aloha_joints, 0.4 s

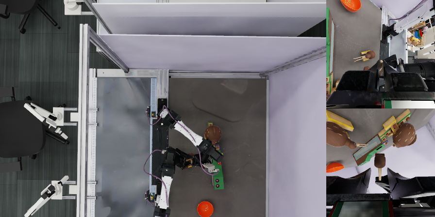R joints 82 89 77 -58 41 -79, 186 -4 211, 66 17 -73, 28 85 44, 52. L joints -39 101 98 -57 57 12, 216 -36 249, -31 -82 -47, -78 -6 62, 7. Camera 56 289 2009, -3 2 -100, 100 1 -3
[-0.673, 1.770, 1.703, -0.988, 0.987, 0.209, 0.08, 1.429, 1.560, 1.341, -1.007, 0.710, -1.378, 0.59]

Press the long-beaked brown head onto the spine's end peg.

[-0.671, 1.769, 1.700, -0.989, 0.988, 0.210, 0.00, 1.411, 1.573, 1.345, -0.997, 0.698, -1.384, 0.58]
